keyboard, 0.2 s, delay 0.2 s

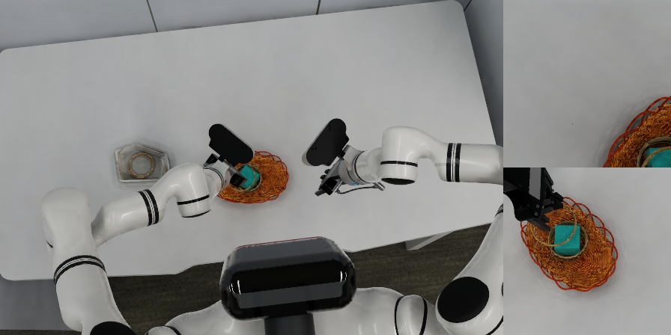R 157 1203 315, -22 96 17, 60 -1 80, 8. L -49 1277 356, 16 90 40, 80 12 -59, 3. Camera 1366, 0 96 27, 100 0 0

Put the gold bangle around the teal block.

R> x1 L> d3 f3 w2 x3
